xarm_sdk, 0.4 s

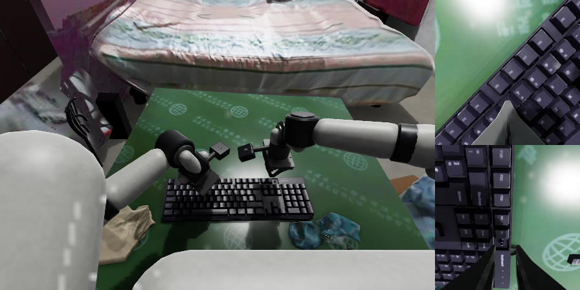R 459 -115 61, 1 0 -100, 100 2 1, 19. L 427 82 37, 27 -23 -94, -70 -72 -2, 0. Base. Camera 65 58 582, 70 -1 -72, 0 -100 1
right.set_servo_cartesian([458.7, -114.9, 60.6, 179.6, 0.3, 91.4])
right.set_gripper_position(184)
left.set_servo_cartesian([426.6, 81.9, 37.0, -178.7, -20.6, -44.8])
left.set_gripper_position(0)
base.move(0.0, 0.0, 0.0)

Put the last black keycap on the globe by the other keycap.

right.set_servo_cartesian([456.7, -115.7, 49.8, 180.0, 0.2, 90.9])
right.set_gripper_position(180)
left.set_servo_cartesian([419.1, 83.7, 28.1, -179.3, -19.3, -44.4])
base.move(-0.1, -0.1, 0.0)
